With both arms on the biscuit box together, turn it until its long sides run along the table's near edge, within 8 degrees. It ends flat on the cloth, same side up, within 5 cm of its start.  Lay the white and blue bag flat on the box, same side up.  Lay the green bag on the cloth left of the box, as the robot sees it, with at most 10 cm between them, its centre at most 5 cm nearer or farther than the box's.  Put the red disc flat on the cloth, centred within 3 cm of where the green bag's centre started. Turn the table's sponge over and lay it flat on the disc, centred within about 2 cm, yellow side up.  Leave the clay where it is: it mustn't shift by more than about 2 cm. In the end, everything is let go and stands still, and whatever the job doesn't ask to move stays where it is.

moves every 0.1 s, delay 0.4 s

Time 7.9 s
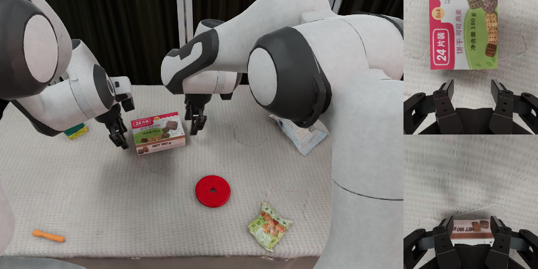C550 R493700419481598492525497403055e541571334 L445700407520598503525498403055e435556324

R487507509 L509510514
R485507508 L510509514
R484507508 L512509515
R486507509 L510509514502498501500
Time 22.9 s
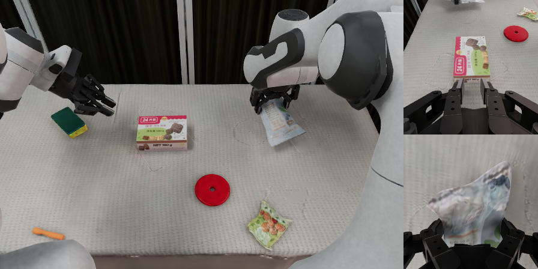C550 R553699434500600502599499516078e564570335 L438676416572570500500500400025e419558325

R461481480498530501490
R461482480497530501490
R461484480497530501490
R462487481497530501490
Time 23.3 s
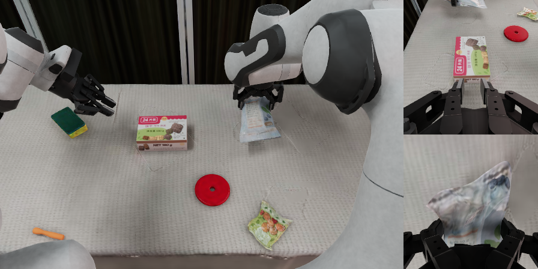C550 R540694431500600502599500487078e558567333 L438676416572570500500500400025e419558325

R462489481497531501490
R463492482497531501490
R463494483497530501490
R462496484497530501490
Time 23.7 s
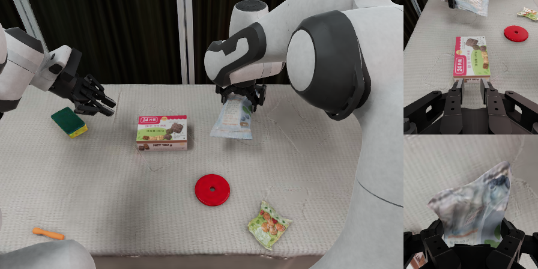C550 R527690429500600502592500460078e552565330 L438676416572570500500500400025e419558325

R462497485498530501490
R461497486498530501490
R461498488498530501490
R460498489498530501490
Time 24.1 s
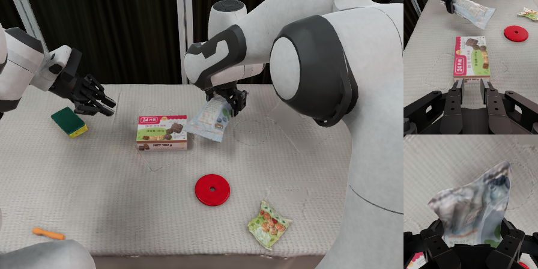C550 R515689426500600502576501435078e546564329 L438676416572570500500500400025e419558325

R460500491497531501490
R460502491497531501490 L511502501
R459503493497530501490 L523504501
R462505494497529501490 L536506502
